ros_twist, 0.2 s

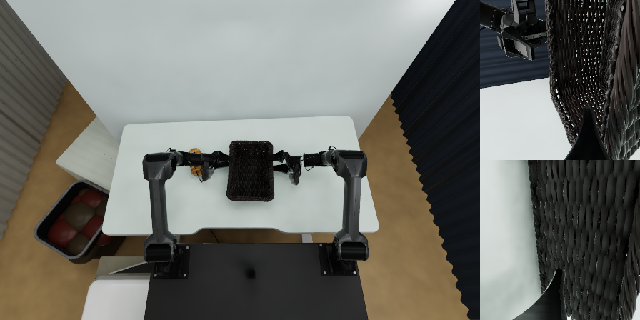R 405 -99 87, 13 94 -32, 5 31 95, 86. L 416 101 88, 7 -95 -32, 2 32 -95, 50. Camera -145 36 1144, 47 1 -88, -1 -100 -1

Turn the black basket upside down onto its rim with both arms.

right_twist: {linear: {x: 0.005, y: 0.012, z: -0.001}, angular: {x: 0.01, y: 0.01, z: 0.01}}
right_gripper: {position: 0.080}
left_twist: {linear: {x: 0.004, y: -0.005, z: 0.001}, angular: {x: 0.00, y: -0.02, z: 0.02}}
left_gripper: {position: 0.044}
